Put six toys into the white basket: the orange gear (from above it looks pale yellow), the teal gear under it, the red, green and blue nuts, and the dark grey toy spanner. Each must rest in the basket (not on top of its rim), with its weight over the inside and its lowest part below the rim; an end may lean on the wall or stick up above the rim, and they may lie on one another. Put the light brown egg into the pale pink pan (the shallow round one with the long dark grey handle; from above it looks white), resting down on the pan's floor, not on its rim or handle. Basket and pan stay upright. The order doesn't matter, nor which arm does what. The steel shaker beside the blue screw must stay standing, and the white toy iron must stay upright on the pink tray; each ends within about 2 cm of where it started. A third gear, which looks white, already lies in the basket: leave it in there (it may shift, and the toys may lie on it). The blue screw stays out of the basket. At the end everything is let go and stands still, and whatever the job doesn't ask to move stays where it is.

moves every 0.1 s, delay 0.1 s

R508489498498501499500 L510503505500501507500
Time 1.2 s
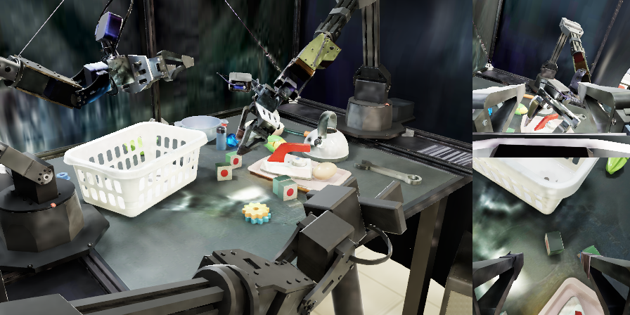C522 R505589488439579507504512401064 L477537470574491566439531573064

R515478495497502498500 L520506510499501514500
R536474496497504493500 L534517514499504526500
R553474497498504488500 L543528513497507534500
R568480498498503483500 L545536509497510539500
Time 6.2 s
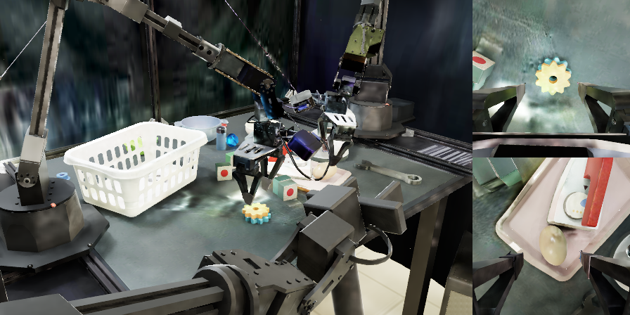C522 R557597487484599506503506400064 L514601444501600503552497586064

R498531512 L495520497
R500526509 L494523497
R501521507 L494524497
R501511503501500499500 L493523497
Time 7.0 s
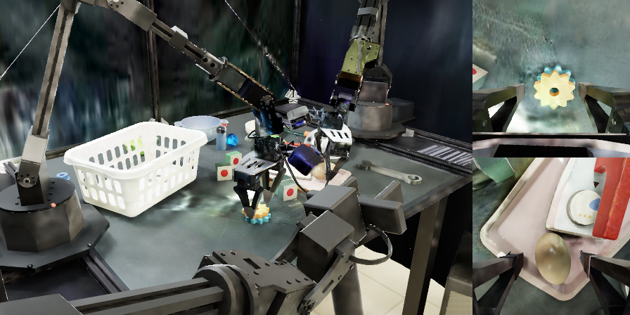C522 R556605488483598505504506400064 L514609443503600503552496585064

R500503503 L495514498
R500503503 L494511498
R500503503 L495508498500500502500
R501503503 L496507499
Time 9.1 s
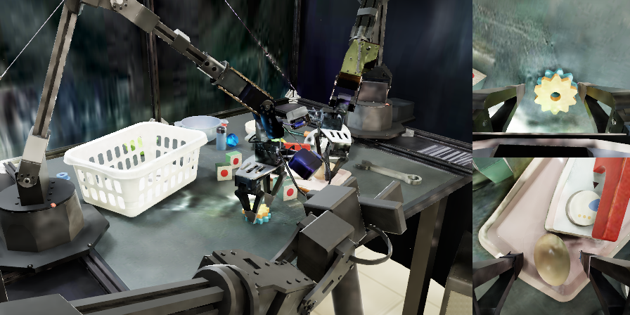C522 R556606488484598506503506400064 L515610444503600503552496585064

L494507498
L489512496499499504500
L485518494498499505500
L486516495498499505500
L489513496499499504500
L492509497499499503500
L494507498
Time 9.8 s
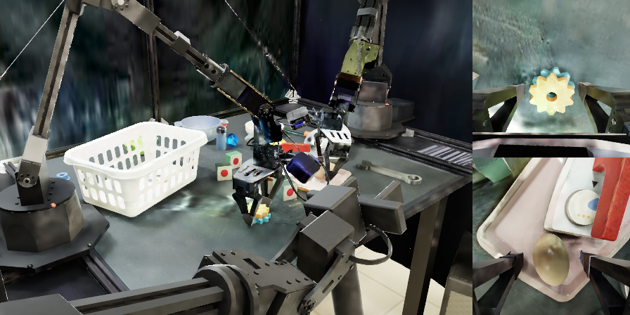C522 R556606488484598506503507400064 L514612443502600502552497585064

L494507498
L494507498
L494507498
L494508498
L495507498
L495507498
L495508498
L495507498
L495507499
L495507498
L495507498
L495508498
L495507498
R500500499500500500460 L495507498499500502460
R500500499500500500460 L495507498499500502460
R500500499500500500460 L495507499500499502460
R500500499500500500461 L495508499500499502460
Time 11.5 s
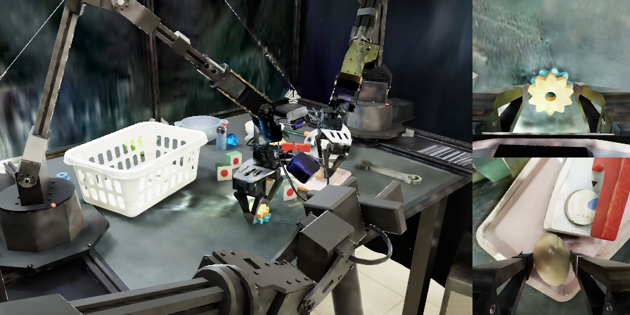C522 R556606488484598506503507400040 L513612443501600502552497585052

R500500499500500500461 L494508498499500502460
R500500499500500500461 L494508498
L494508498
L494508499
L494508499
L494508499
L494508499
L494507499
L494508499
L494507499
L494507499
L494507499
L494507499
L494507498
L495507498
L495506499
L495506499
L495506499
L495506499
L495506499
L495506499
L495506498
L495506498
L495506499
R499483494498500501490 L498490502500499500490
R499466489496500502490 L502474505501499498490
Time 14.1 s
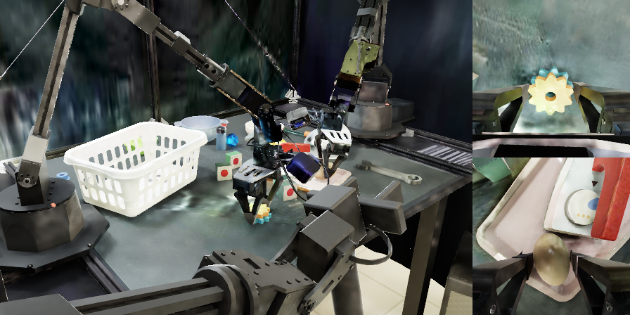C522 R556605488484599506503507400040 L514612443502600502552497585052

R498444490496500502490 L484462512500499499490
R501432495 L469452520499498499490
R495427507499501501490 L458447533499497499490
R488427517500503500490 L454445541499496499490
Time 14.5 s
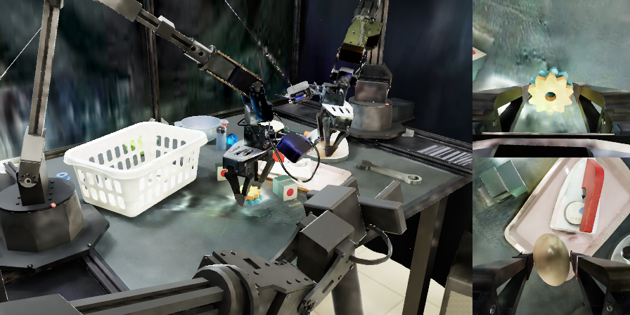C522 R555588486483598503501504400040 L507601446501600501553499585052

R473441533500505500490 L458439545500496496490
R459455545500508500490 L461435546501496494490
R456480560501510499490 L457437541501497494490
R459497569502511498490 L452439538501497495490
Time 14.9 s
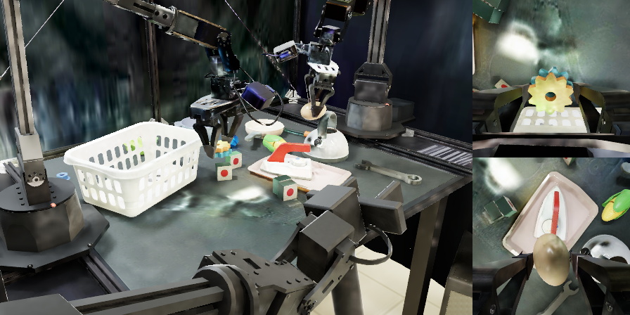C522 R546570497483599505495504400040 L492581461504600500550498586052

R464508573502511498490 L441453527499497497490
R466511573501511498490 L434466519498497498490
R472514572501511499490 L441487514498497498490
R477517574501511499490 L450506510498497498490
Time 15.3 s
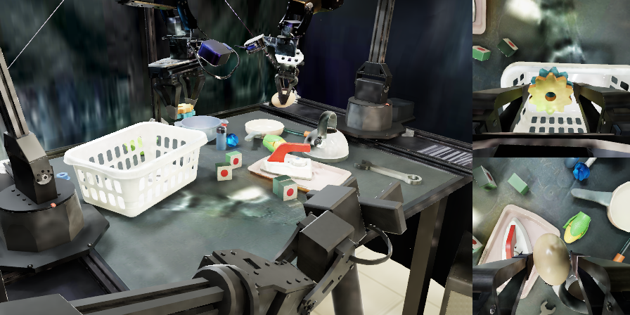C522 R533570518486599507482505402040 L475567470507600500549497587052

R484521574501511499490 L466538506498498499490
R489524575500511499490 L476561505498498500490
R497533574500511499490 L486573501
R503539572501511498490 L490576498
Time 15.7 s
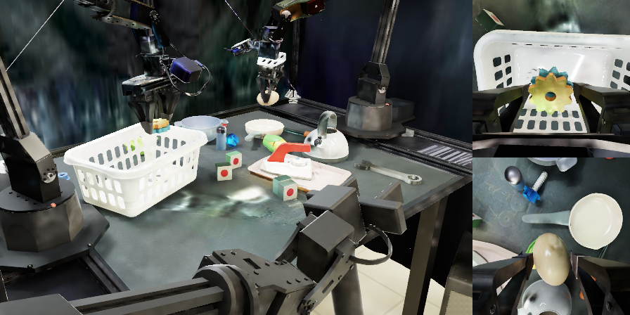C522 R525578547487599510467505406040 L461579473508600498548498588052

R507547561501509498490 L494567495
R509554552501507498490 L495559493
R508555533500503498490 L496544493
R507552519 L496535494
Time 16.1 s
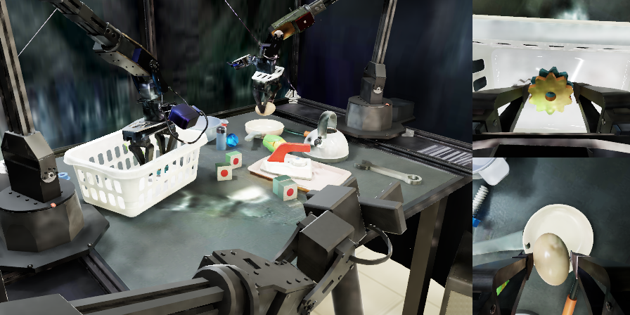C522 R526590567488599511456505410040 L459599472508600498548498588052

R506541508 L499518499500500500490
R506531503 L501505504501499499490
R502516502500499499490 L500501503
R498505501500500501490
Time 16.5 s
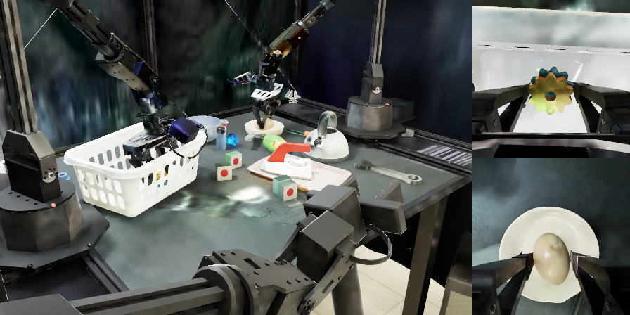C522 R526605571488599511455505411040 L459607472509600499548497588052

hold
hold
R502502501
R502502501
